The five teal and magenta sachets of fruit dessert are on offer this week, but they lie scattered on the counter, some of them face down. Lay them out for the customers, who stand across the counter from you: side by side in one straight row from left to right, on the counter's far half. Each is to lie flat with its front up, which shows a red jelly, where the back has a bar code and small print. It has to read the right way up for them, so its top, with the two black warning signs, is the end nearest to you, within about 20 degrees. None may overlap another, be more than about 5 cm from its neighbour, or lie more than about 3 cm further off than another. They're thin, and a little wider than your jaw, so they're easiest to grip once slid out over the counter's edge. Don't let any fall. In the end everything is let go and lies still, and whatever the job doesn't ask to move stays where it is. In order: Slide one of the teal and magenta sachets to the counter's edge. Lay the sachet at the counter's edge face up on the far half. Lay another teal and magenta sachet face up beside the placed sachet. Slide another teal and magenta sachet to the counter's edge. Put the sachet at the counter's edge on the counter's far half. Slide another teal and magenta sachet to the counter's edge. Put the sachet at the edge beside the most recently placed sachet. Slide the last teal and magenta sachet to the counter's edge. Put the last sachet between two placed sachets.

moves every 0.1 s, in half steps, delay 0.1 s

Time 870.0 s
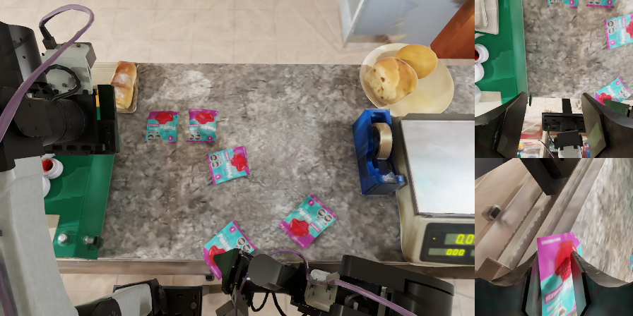C568 R482697257414551501457426552030 L436618305498586551600502501063

R561528477488504463484
R551508485488504467484
R541500490488504469491
R526498501489504473488
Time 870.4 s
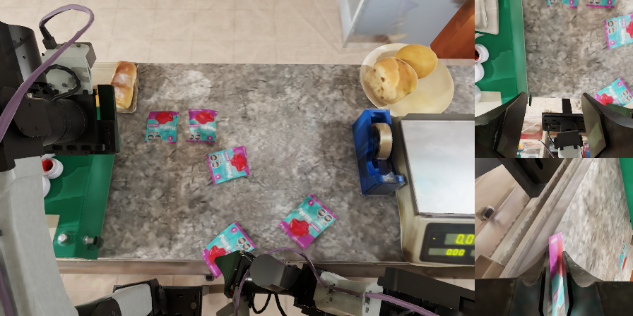C568 R482689257414551501457426551008 L436618305498586551600502501063

R518498509489504477493
R524500505489504477500
R526490497491504479500
R512448495496500492500
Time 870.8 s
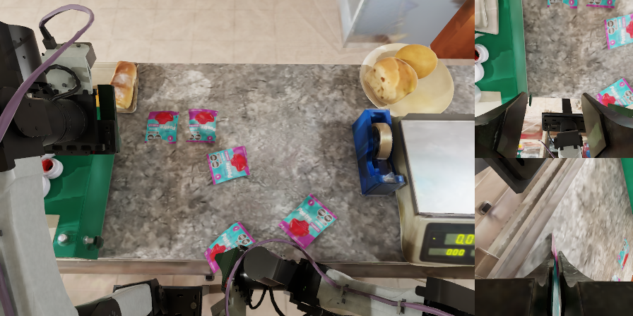C568 R482686259418557501453430554004 L436618305498586551600502501063

R496412500500500504498
R496430500
R504468496
R516508493494500492498
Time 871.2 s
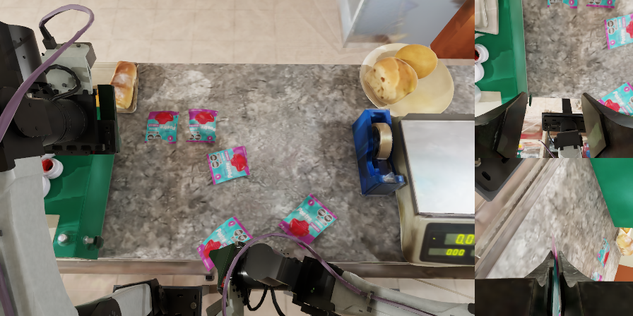C568 R480673260414552502457426552004 L436618305498586551600502501063

R516516493495500490498
R512508495496500494498
R510506495
R506500496
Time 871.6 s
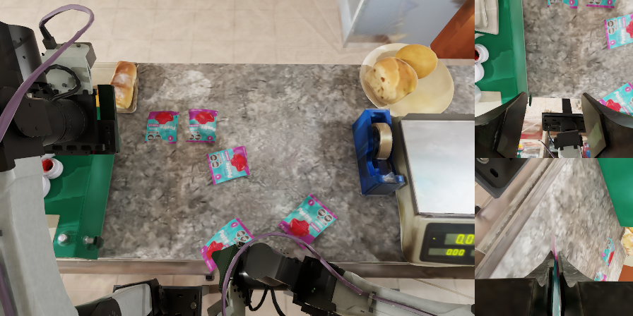C568 R481675259417555501454429554004 L436617305498586551600502501063

R504496498
R502496498
hold
hold
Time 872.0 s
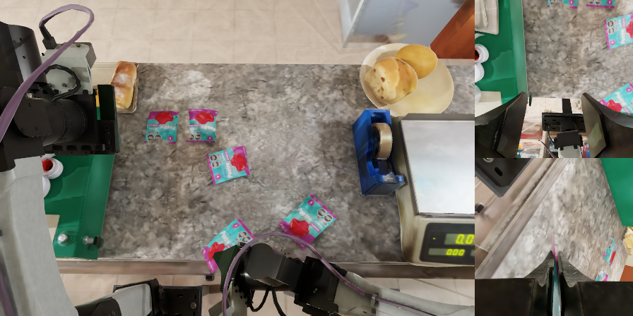C568 R482675259417555501454430554004 L436617305498586551600502501063

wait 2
R518508535495528488498
R538516570489554473498
R546502619488582469498
R550490653490598469498
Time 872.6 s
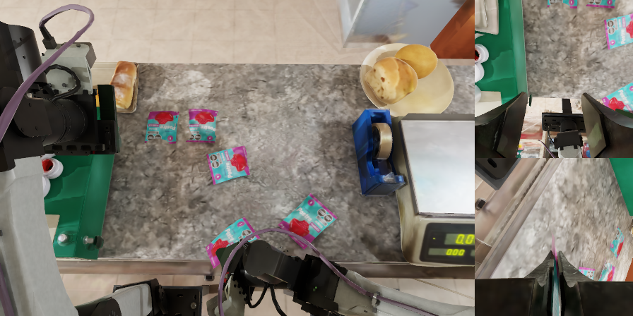C568 R484674266421560512460435564004 L436617305498586551600502501063

R555496665492606472498
R561502664491606474498
R568508656495604476498
R572506654499604478498
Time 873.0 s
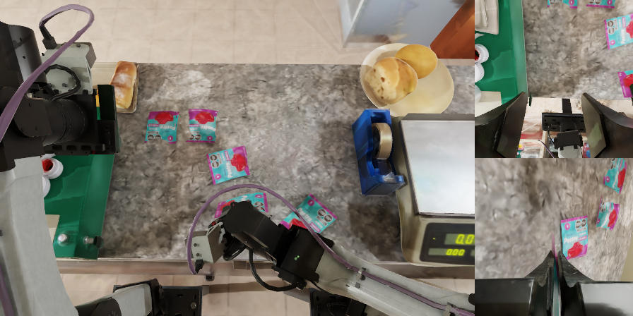C568 R488670291441568544491441580004 L436617305498586551600502501063

R580508650503604480498
R586512649505606480498
R594518643509604480498
R599522639511604481498
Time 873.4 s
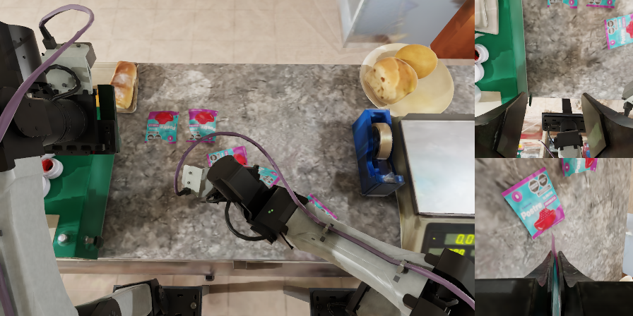C568 R496669316472570566527440575004 L436617305498586551600502501063

R607528630515602479498
R612530624517602477498
R614534616521598473498
R616538610524596471498
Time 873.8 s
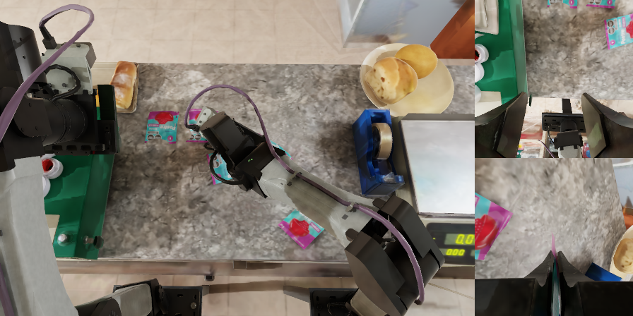C568 R508672338510566574555434551004 L436617305498586551600502501063

R613542598524588471498
R608544586522578471498
R593544565518564471498
R579542550515554473498
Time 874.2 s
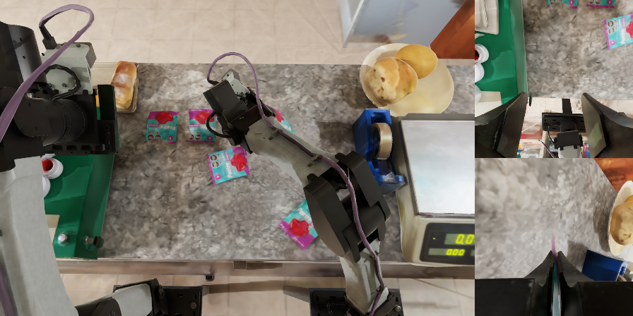C568 R520677357541557571566427519004 L436617305498586551600502501063

R560538535513540477498
R549536527511532479498
R535540512505522480498
R526544503503514482498
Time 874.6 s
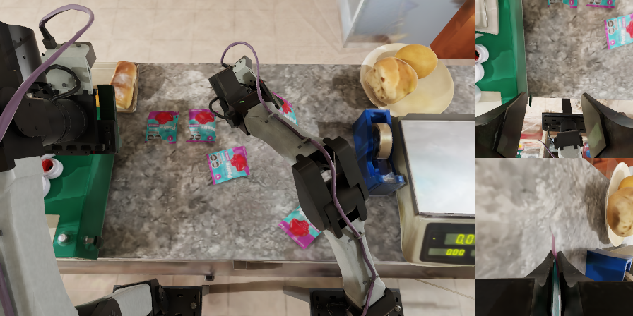C568 R525680365552551569567426504004 L436617305498586551600502501063

R527550489497512480498
R529550482495512478498
R529548484495510478498
R527542483495510480498
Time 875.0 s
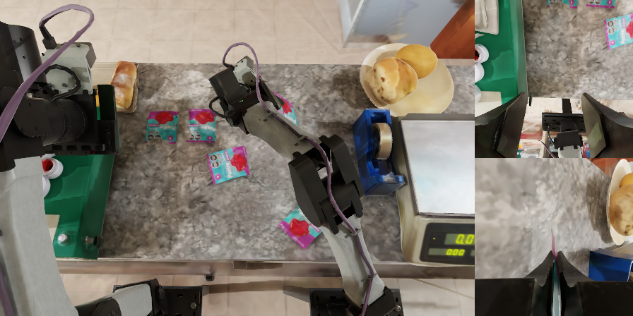C568 R525683364554550568566425503004 L436617305498586551600502501063

R527536483497508480498
R527536483497508480498
R525536485495508480498
R523530487497508482498
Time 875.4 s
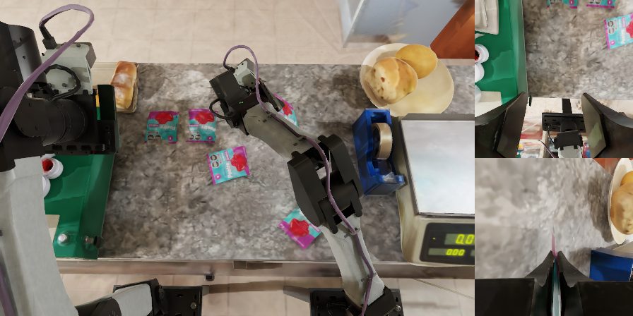C568 R526684364555550567565424503004 L436617305498586551600502501063

R521526489497508484498
R516514493499506488498
R510504495500504492498
R506498496
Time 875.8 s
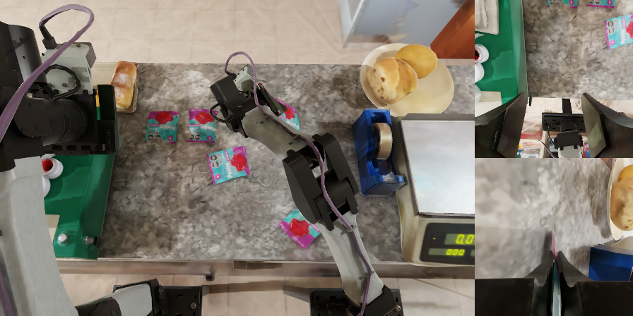C568 R528688363560547565560420502004 L436617305498586551600502501063

R504498496
hold
hold
hold
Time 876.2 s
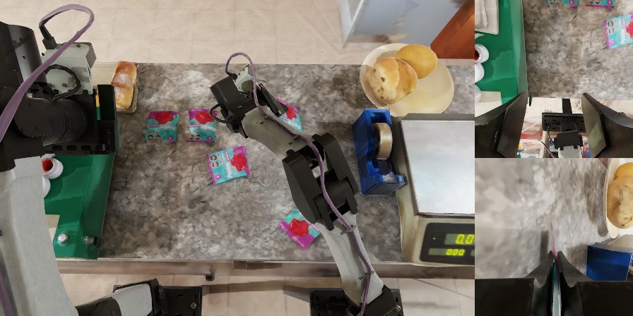C568 R529687363561546565559419502004 L436617305498586551600502501063

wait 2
R498504500500500500514
R498508502500500502509
R494514500500500500517
R492522500500500500509
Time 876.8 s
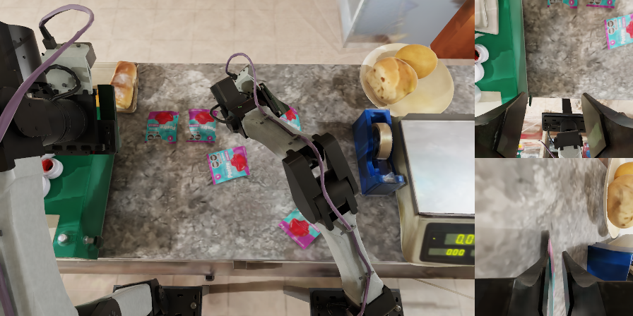C568 R529688362561546565559420501016 L436617305498586551600502501063

R490528493496500498517
R491532489494500496511
R479516489494500496510
R466498490494500496500
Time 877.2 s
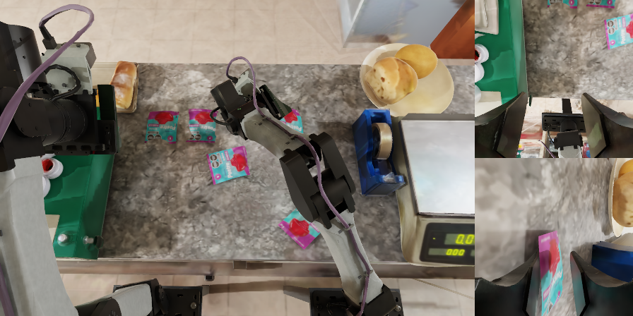C568 R529692362562547563559419502034 L436617305498586551600502501063

R456490496
R452488493
R448484499500498500500
R446478507504498502500
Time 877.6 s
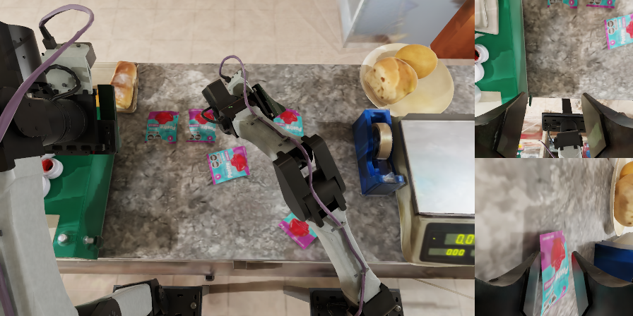C568 R523691362562547563559419502036 L436617305498586551600502501063

R446456505
R450438497
R496424458485504511509 L500498506502500500500
R542420420473508525509 L497496512504500502500
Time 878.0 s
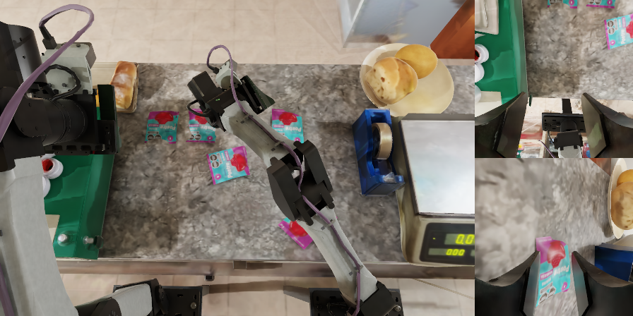C568 R515683365560546566563422498040 L436617305498586551600502501063

R580416388460510538511 L527506515508510502500
R586382386465512554506 L555518517510520503500
R586360392475512563509 L604546506510536501500
R580368388476508565506 L637560493508546498500
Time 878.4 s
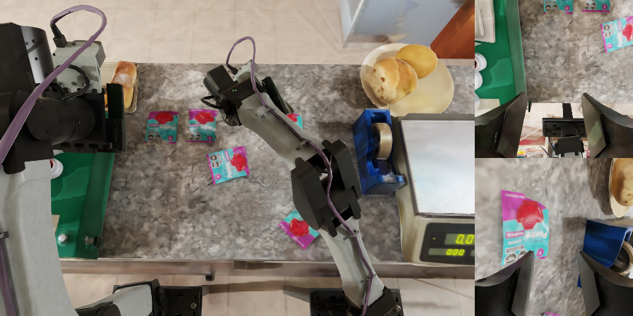C568 R530670349555566551574433506052 L443621307503584554599503490063

R574386382475504563508 L649568486506550498500
R571398380475500561505 L649566490506548496500
R571400378479496559508 L649572490506548496500
R571396376481494559506 L651574490506548496500
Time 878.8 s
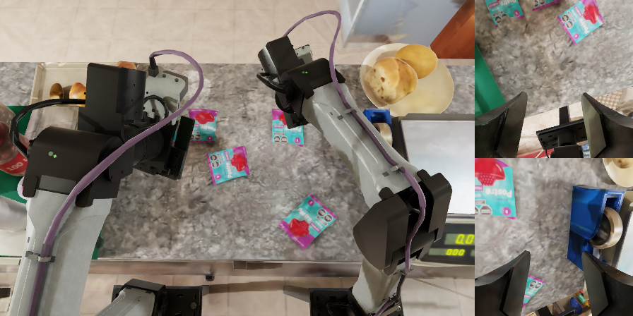C568 R546652334538582543590457502062 L469632303521584550591502459063

R569392376489490557500 L653574486506550496500
R565390377493488558500 L653570486508550496500
R556400385499486552500 L653574486506550496500
R550406397503484548500 L655582484502552498500
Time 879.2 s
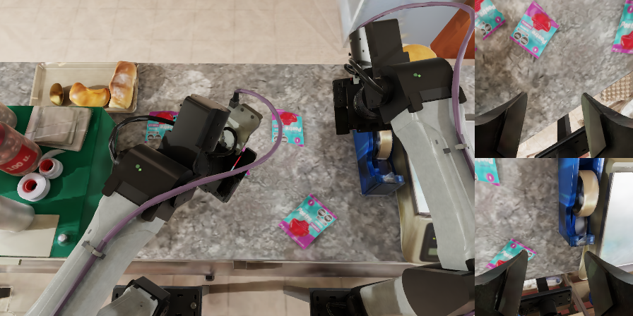C568 R564636318520589540598480496065 L493643298537583542573502432063

R536412418510484543500 L653590482500554500500
R528412433516484537500 L653590476500556500500
R515422451519486527500 L652592470500560500500
R508430460519488521500 L652592462498562500500
